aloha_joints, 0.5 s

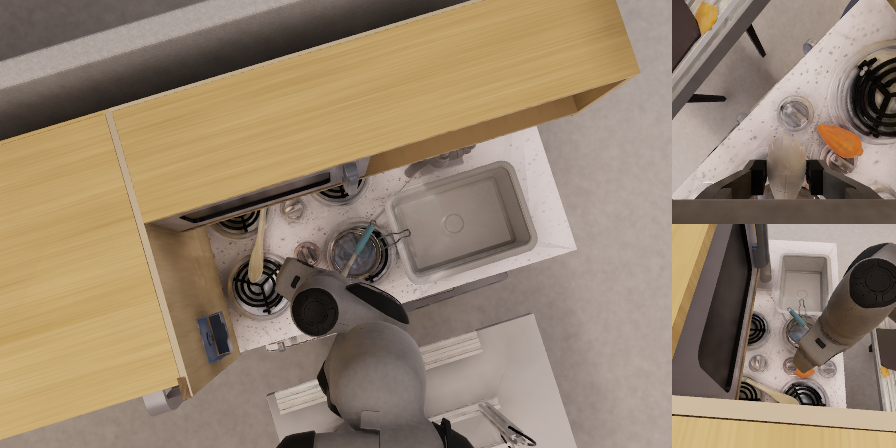R joints -8 11 -11 -163 -69 176 -41, 321 -48 72, 6 -12 -99, 71 71 -5, 33. Camera 348 -59 1348, 7 -2 -100, -29 -96 0
[-0.135, 0.186, -0.200, -2.839, -1.200, 3.073, -0.708, 0.43]

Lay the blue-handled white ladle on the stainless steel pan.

[-0.089, 0.263, -0.258, -2.784, -1.371, 3.108, -0.540, 0.00]
